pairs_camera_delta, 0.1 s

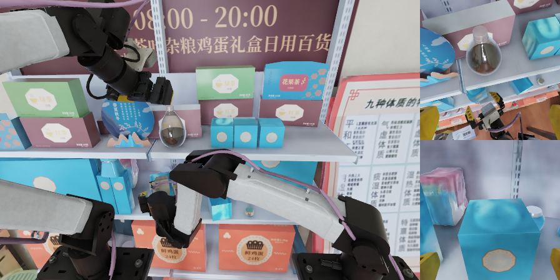R -178 186 770, -29 -37 88, 96 -16 24, 93. L -156 -103 535, 23 24 94, 96 11 -27, 93. Camera 670, -2 -88 -47

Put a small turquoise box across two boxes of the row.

R: position x=+3 y=+12 z=+7 rotation rx=-0.4 ry=+0.1 rz=-1.4 grip=+1 | L: position x=+1 y=+1 z=-2 rotation rx=-0.1 ry=+0.3 rz=+0.0 grip=+1
